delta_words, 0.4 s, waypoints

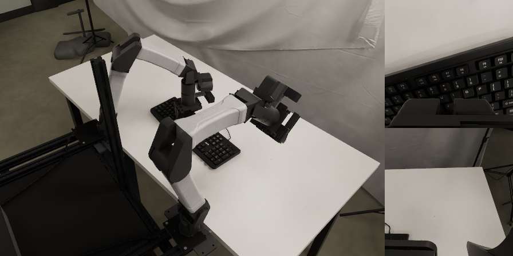R 259 749 786, 58 68 45, 61 0 -79, 74. L -60 955 1085, -2 100 0, 35 1 -93, 0. Camera 986, 0 68 74, 100 0 0

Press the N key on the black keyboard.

R right 0 L right 4 up 13 away 27 ccw 5 tipright 4
